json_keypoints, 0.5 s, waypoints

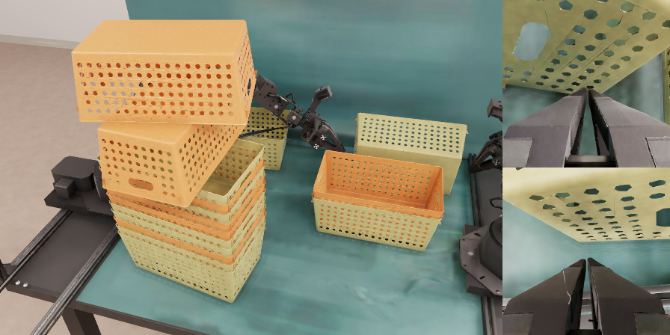R 262 -396 84, -6 67 -74, 99 -8 -15, 0. L 271 -61 79, -5 -87 -50, -94 -12 31, 0. Camera -789 -166 807, 75 26 -60, 30 -95 -4
{"right": {"points": [269.7, -476.2, 172.7, 252.4, -394.8, 85.6, 272.1, -396.3, 82.6]}, "left": {"points": [277.1, 42.8, 138.4, 261.1, -62.3, 81.9, 280.0, -59.9, 75.7]}}

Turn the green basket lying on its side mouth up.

{"right": {"points": [281.1, -473.5, 167.8, 263.8, -391.3, 81.5, 283.6, -392.6, 78.6]}, "left": {"points": [276.7, 42.8, 138.4, 260.6, -62.1, 81.5, 279.5, -59.7, 75.3]}}
